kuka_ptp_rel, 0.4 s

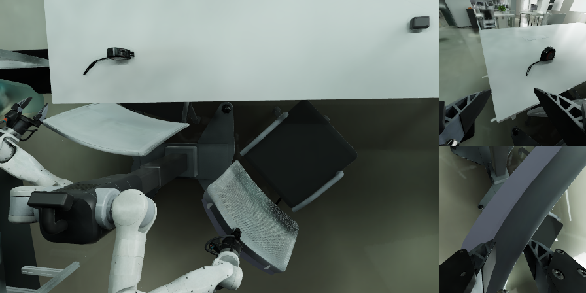R joints -31 87 -28 -112 -21 -47 24, -178 -500 165, 16 -1 -99, 93 -33 15, 33. L joints 100 -75 -140 -113 18 36 -82, 360 397 148, 76 -33 -56, -39 -92 2, 80. Camera 322 -642 1306, -12 18 -98, -1 -98 -18

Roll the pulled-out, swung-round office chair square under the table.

R: PTP_REL {A1 0.70, A2 -0.68, A3 -0.60, A4 3.52, A5 -11.41, A6 -3.43, A7 -9.14}
R: GRIP(0.0)
